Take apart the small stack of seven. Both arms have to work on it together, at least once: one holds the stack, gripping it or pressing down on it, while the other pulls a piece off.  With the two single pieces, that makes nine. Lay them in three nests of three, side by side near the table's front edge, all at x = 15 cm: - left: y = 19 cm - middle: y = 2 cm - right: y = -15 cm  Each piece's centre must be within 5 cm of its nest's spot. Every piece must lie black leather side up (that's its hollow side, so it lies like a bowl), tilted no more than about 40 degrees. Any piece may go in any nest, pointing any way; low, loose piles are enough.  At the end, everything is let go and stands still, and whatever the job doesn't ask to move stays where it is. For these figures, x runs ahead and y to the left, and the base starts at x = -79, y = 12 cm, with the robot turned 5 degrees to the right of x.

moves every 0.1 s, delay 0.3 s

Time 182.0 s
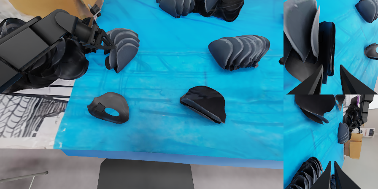C559 R601568318412545517457411513006e643511240 L470585356573566516561446442030e390549283

R506486504505502500500 L502502500
R506485503504502501500 L502502500
R506485503504502501500 L501502500
R506486504505502500500
R506486504505502500500
R506485503505502501500
R506485503504502501500
R506486503504502501500 L508507502499499501500
R506486504505502500500 L515512503498498501500
R506486504505502500500 L515509501
R506485503504502501500 L511509500
R506486503504502501500 L507508503
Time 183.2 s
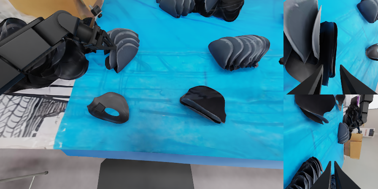C559 R601568318412545517457411513006e643511240 L471587356572567516562446443030e391550284

R506486504505502500500 L508510503
R506486504505502500500 L508506501
R506485503504502501500 L505505501
R506485503504502501500 L503504502
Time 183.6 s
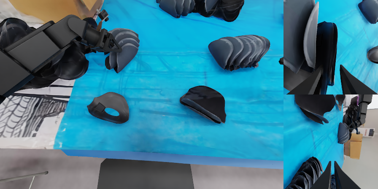C559 R601568318412545517457411513006e643511240 L476590357572567516563446444030e395552286

R506486504505502500500 L505506501
R506486504505502500500 L506506500
R506485503505502501500 L505506501
R506485503504502501500 L504505502
